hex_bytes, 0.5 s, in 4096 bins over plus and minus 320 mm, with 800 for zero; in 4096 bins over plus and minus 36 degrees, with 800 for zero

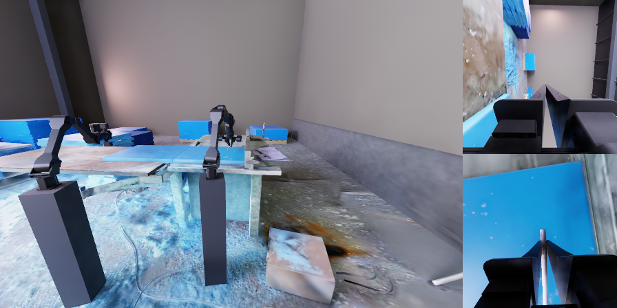R -7 301 1282, 7 94 33, 98 0 -21, 6. L -1015 206 1341, -16 -3 99, 0 -100 -3, 0. Camera 378, 0 28 96, 100 0 0

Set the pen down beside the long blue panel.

7E6805846800800800FBB800800800800800800FFF
